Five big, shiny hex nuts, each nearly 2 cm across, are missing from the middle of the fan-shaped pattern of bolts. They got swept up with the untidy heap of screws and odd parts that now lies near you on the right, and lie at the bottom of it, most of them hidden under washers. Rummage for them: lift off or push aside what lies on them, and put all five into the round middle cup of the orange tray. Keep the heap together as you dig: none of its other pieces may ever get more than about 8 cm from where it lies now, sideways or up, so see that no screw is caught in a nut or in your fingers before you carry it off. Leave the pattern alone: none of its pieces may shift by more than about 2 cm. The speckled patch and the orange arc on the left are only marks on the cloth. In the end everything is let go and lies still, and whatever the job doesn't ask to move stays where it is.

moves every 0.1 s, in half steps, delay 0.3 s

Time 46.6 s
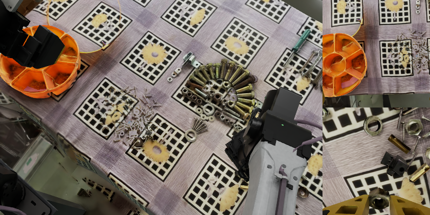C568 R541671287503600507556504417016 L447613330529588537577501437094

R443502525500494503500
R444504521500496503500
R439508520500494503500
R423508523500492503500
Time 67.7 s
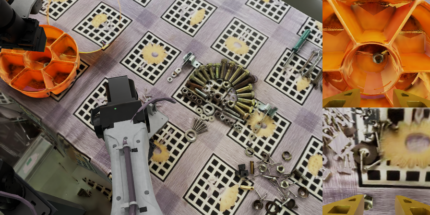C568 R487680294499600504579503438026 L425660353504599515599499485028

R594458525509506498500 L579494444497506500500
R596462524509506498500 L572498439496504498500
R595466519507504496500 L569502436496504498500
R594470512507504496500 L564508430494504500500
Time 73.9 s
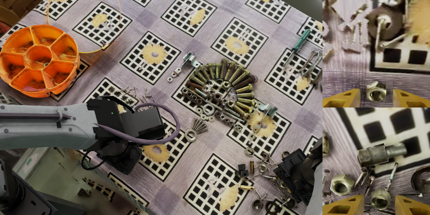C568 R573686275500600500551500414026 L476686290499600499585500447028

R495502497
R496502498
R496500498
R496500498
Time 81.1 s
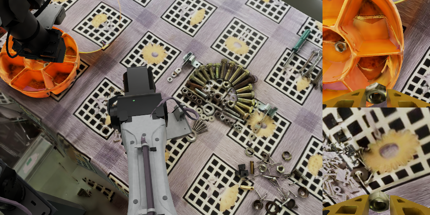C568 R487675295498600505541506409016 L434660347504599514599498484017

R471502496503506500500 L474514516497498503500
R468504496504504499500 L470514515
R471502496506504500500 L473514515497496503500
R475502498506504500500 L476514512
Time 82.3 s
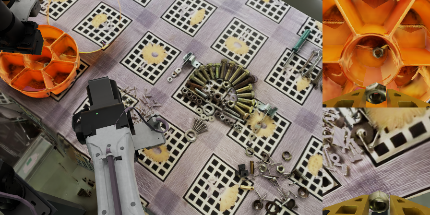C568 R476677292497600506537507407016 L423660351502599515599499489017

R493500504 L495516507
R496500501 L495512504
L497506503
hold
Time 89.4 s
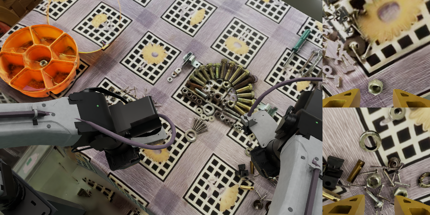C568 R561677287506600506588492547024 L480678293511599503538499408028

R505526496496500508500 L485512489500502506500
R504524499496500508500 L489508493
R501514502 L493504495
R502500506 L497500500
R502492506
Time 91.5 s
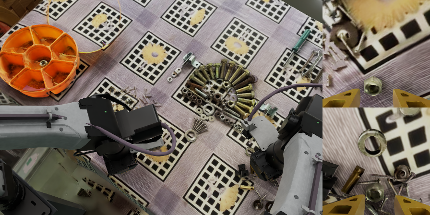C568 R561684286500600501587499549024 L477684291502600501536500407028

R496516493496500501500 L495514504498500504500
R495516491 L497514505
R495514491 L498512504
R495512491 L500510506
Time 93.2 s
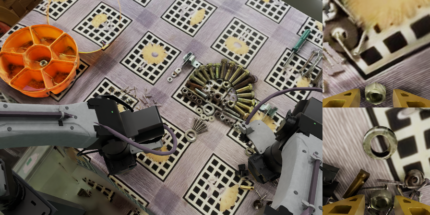C568 R561687284499600498587502549024 L476687291499600500537500407028

R500500503500500500494 L500500497498500501495
R501488504504498499494 L504488499500500494495
R504476507507498496504 L510476502502500490495
R506456510510500494500 L517456504506500482505
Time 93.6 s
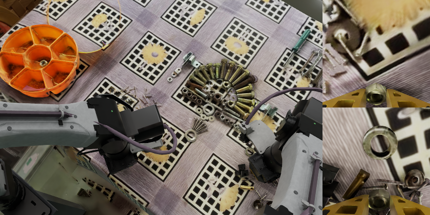C568 R561687284499600498587502549017 L476687292499600500537500407017

R508434512515500490500 L522436508509500474500
R504420507515500490500 L511430504509500477500
R498406501514500491500 L496436498506500482500
R497422500512500492500 L492458496502500490500
R502444506512500492500 L496476498
R504458507510498494500 L499488498
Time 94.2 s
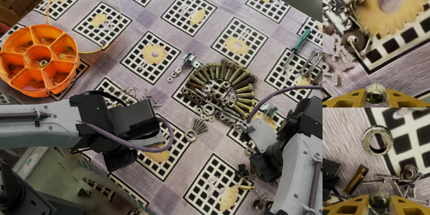C568 R561682284500600500587500549017 L478678292510599504537500407017

R502462506509498495500 L499490498
R502462506509500495500 L499490498
R504462507509500495500 L499490498
R502466506509500495500 L500490500
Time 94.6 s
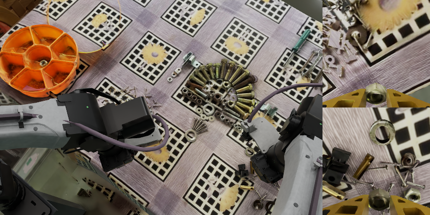C568 R560680284501600501587499549017 L477676292512599504537500407017

R501476504506500498500 L502492499
R500490503 L502496499
hold
hold
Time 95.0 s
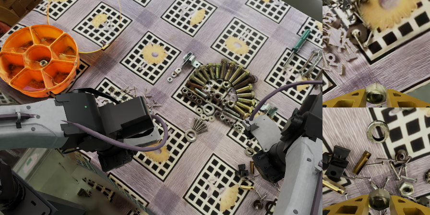C568 R561675284503600505587495549017 L477675292512599504537499407017

hold
R478498514500492500500 L497492521500486500500
R457494526501484502500 L491484542501474502500
R436492536503480500500 L489474564502468499500
R418488543503478500500 L496464576505466496500
R414486544503478500500 L496462582505468493500
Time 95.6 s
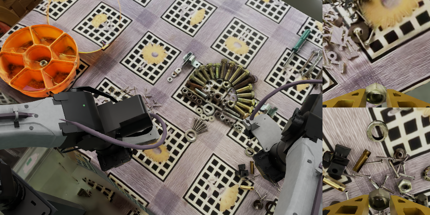C568 R560675285503600504586495551017 L475675294510599504541499409017

R413486537503482500500 L489466580505470496500
R414486531503486500500 L483470579503470497500
R414484528504488502500 L482470578503472497500
R412488522501488502500 L478474579503474500500
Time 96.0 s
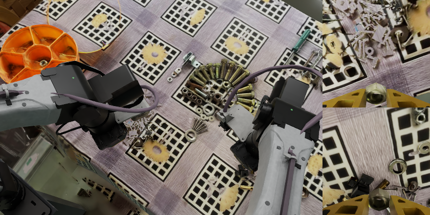C568 R546674292502600505578495562017 L471671306510599506557499418017

R410494518501488502500 L471478577503474500500
R411498515501488502500 L468482577503476500500
R411498510501488502500 L464482575503476500500
R409502504500488503500 L458484575501476502500
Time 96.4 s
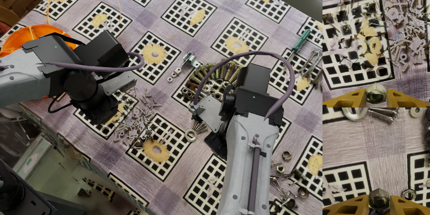C568 R533672297502600507572494569017 L466666318510599508570499429017

R410504502500488503500 L457486573501478502500
R408508499500488503500 L452488570501478502500
R408510496501488502500 L447490568503476500500
R409510498501488502500 L446490566503476500500
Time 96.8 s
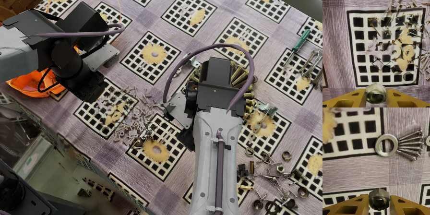C568 R518671299501600507565495576017 L457663329508599510581499441017

R411510494501488502500 L442494562501476502500
R413512493503488500500 L440496559501478502500
R413514487503488500500 L436498557501478502500
R413514484503488500500 L433498554501478502500
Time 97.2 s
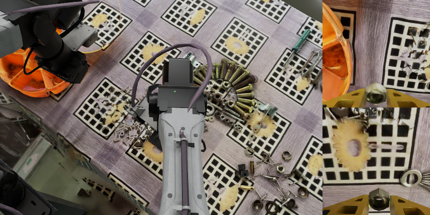C568 R504672299500600507557495582017 L447662338506599512589500454017

R422514482501490502500 L436500549501478502500
R433512483501492502500 L444500542500482500500
R446512485501494502500 L453500537500486500500
R464508488 L472500529500492500500
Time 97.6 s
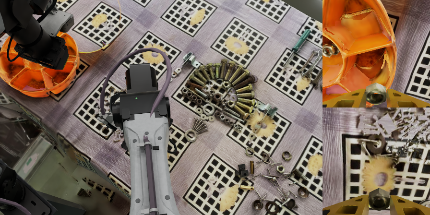C568 R490674297499600507549494587017 L435662345504599513595500468017

R468506490503498500500 L479500525500492500500
R471506490503496500500 L481500524500490500500
R470508489 L478500524500488500500
R473508489500496500500 L481500521501488502500
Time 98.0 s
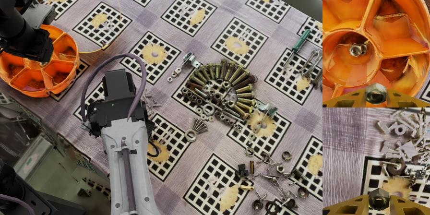C568 R483675295498600507546494589017 L428662348503599513597500475017

R478508490500496500500 L483500520501490502500
R479506491 L483502520501490502500
R478508490502496499500 L481500521501488502500
R478508490502496499500 L482502523500488500500
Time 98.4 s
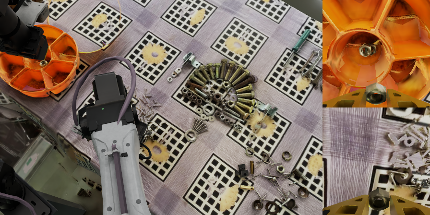C568 R480676294498600508543494590017 L425662349503599513598500479017

R482508491 L487500522500490500500
R490506495 L493502519500492500500
R495504497 L497500515501494502500
R496506495 L500500516501494502500
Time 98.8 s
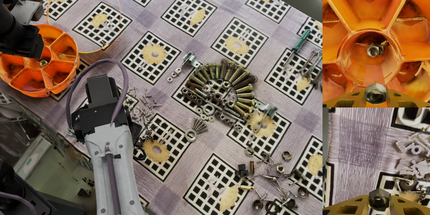C568 R477676294497600507541494591017 L422662350502599513598500483017

R496504495 L500500516
R496504495 L500500516
R496502495 L500502513
L499502508
L500500506
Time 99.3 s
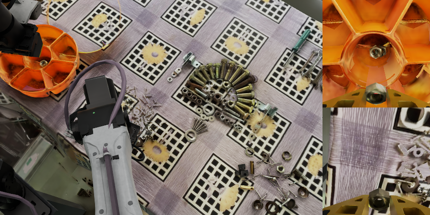C568 R476677293497600508541494591017 L422662351502599513599500484017

L500498506
hold
hold
hold
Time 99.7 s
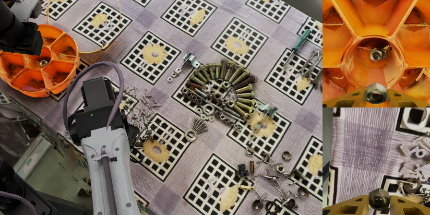C568 R476677293498600508541493591017 L422662352502599513599500486017

hold
L501526504494500500500
L502552512487500500500
R502526496492498499500 L504568507483500501500
R502552490485498497500 L501568502480500501500
R504562486482498497500 L500546497487500500500
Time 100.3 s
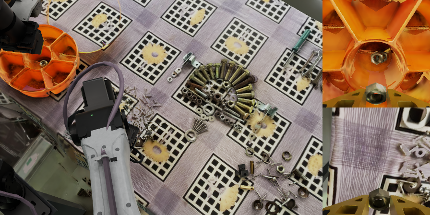C568 R476677293498600508541493591017 L422665354501599512599500486017

R504572483479500494500 L500532494490500501500
R504560486482500497500 L500516494494500500500
R504548489485500497500 L502512493
R502536490489498499514 L502508493497502500514
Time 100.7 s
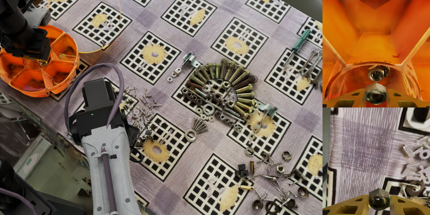C568 R476681292499600505541496591017 L422674354500600503599500486017

R502532493490498498508 L500506494
R500516497494500500500 L502490496502500499496
R500502500498500501500 L502474499507500499490
R500478506505498503500 L501446502517500499500
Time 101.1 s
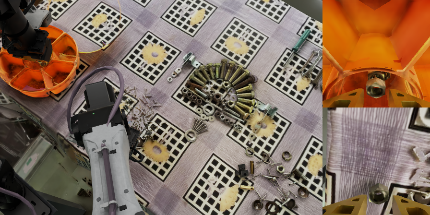C568 R477683292500600502541498591027 L422675354500600502599500486030

R498456510512500505500 L501418504526500497500
R518456519511504504500 L501404492527500495509
R541468523507508502500 L498408476521500498509
R566486528500510500500 L517442470510508497500
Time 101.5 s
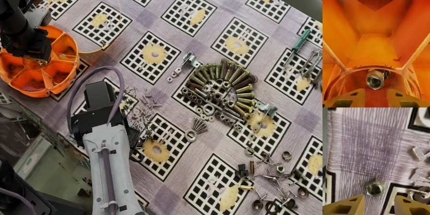C568 R476681292499600505541496591025 L422671355501600507599500486019

R587488534499512498500 L535470473504516499500
R588486539500510500500 L546488477500520497500
R585490533499506498500 L562492468499524498500
R586496527497504500500 L573492459499524498500
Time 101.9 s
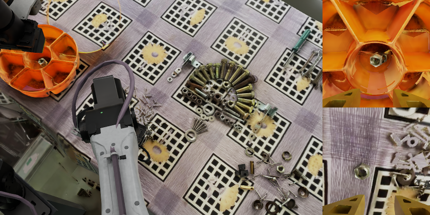C568 R484676295499600509547493588025 L423660353502599516599501484028

R587500526496504498500 L583492453499524498500
R561508519 L553494460497514497500
R563512515494502500500 L547498453496512498500
R571514513492502499500 L553502445496514498500
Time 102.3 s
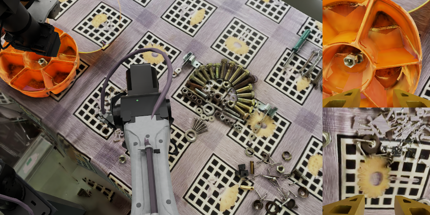C568 R497672299500599511552491585025 L435660350505599516596500471028

R590512513492506499500 L569502436496518498500
R597512512494506500500 L568508429494520500500
R596514508494504500500 L562514427494518500500
R593514505494504500500 L556518427494518500500
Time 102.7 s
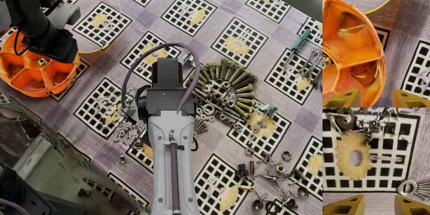C568 R508671301501599511556491583025 L446659345507599515592500462028

R595516501493504501500 L553518426496516498500
R595518495493504501500 L550520426497516500500
R595520495493504501500 L548520423497516500500
R594522491493504501500 L541522421497518500500
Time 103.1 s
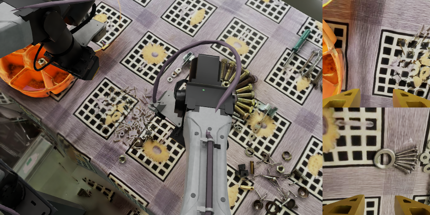C568 R522670301502599511560490579025 L458661336509599513587499451028

R593522487494504502500 L537524419497518500500
R595524482494504502500 L534526419496516501500
R566522489494502502500 L516518442496510501500
R565524487494500502500 L512520443496510501500
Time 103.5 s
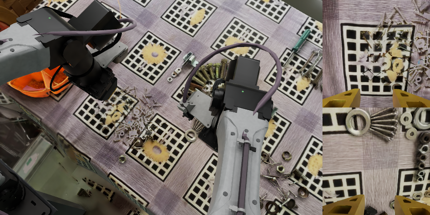C568 R537671300504599510564490576025 L467664325511599511580498441028

R570524483494502502500 L515524435497512500500
R587526476494504502500 L520530418497518500500
R570524480494504502500 L508522438497512500500
R567526477494502502500 L504522439497510503500
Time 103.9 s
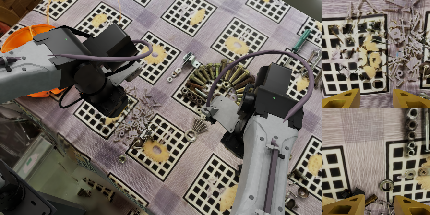C568 R547671297505599510567489574025 L473668316512599509575497434028

R570526475494502502500 L504524434497512500500
R578528468493502504500 L506530424496516501500
R570528472494502505500 L498524439497512503500
R557526475495502504500 L495520447496512501500
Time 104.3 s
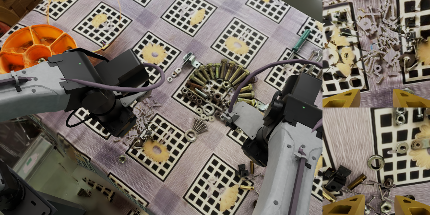C568 R557672293506599509570489571025 L478671307513599508569497428028

R546526480495502504500 L491520452497512500500
R541526481495502504500 L490520454497512503500
R540526482495502504500 L488516458497512503500
R537526485495502504500 L489514465496510501500
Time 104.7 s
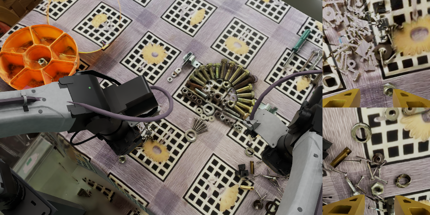C568 R567673289507599509572489568025 L480674299513599506563496423028

R531524490 L485514473496506501500
R523528493495500504500 L482516479495504504500
R517532496494500505500 L480520480495504507500
R515538496492498506500 L479524481494502508500
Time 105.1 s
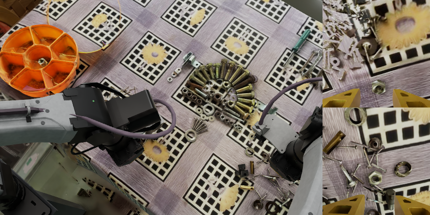C568 R570674286507599508574490567025 L481676295514599506559496420028

R515540496492500506500 L477530482493502511500
R515536496492500506500 L476532484493502511500
R515528496494500505500 L476528484493502511500
R516524497495500504500 L479520484494502508500
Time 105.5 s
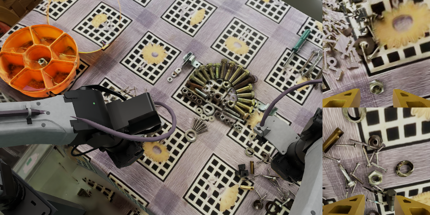C568 R570676286505600506574492567025 L481676294513599505559497419028

R515522496 L480518486495502507500
R515522496 L480516486495502507500
R515522496 L480516486495502507500
R512518495 L483514486495502507500
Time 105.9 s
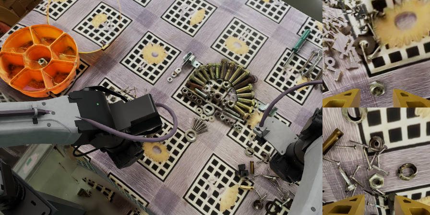C568 R570677286505600506574493567025 L480678294511599505559497419028

R506510498 L489508491
L493504495
L495504497
L496502498
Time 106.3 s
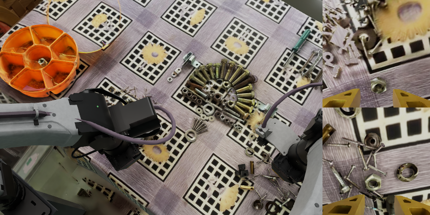C568 R573680285504600504574494567025 L479679293509600504559498419028

hold
hold
hold
hold
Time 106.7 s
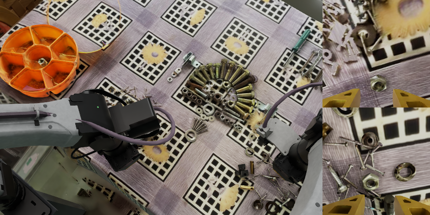C568 R573679286504600504574494567025 L478680293508600503559498419028

R497514497498498504500 L499510496498498501500
R496524493495498507500 L499520493497494505500
R497530490492498506500 L499524490496494508500
R496524493495498507500 L504518492498492504500
R497516497 L505512496498494501500
R499510498 L503512500498494501500
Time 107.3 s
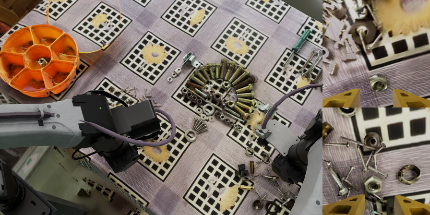C568 R572683284502600501573498568025 L477682292504600501559499419028

R499510498500500503500 L500516500498496504500
R496514495 L500516500498496504500
R495514497498500504500 L500512500
R495512497 L501508502501498502500
